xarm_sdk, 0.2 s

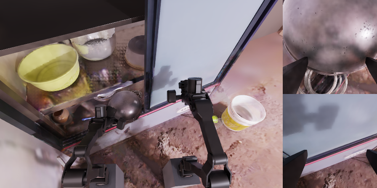R 349 -230 276, 76 1 -65, 0 -100 -1, 86. L 337 152 74, 61 -35 -71, -51 -86 -1, 86. Camera -98 18 932, 57 -4 -82, -8 -100 -1
right.set_servo_cartesian([348.6, -230.4, 276.1, -178.9, -49.1, -1.1])
right.set_gripper_position(850)
left.set_servo_cartesian([336.9, 151.8, 73.9, -179.5, -44.6, -31.0])
left.set_gripper_position(850)

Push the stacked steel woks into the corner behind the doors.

left.set_servo_cartesian([340.3, 149.6, 73.8, -179.5, -45.1, -30.5])
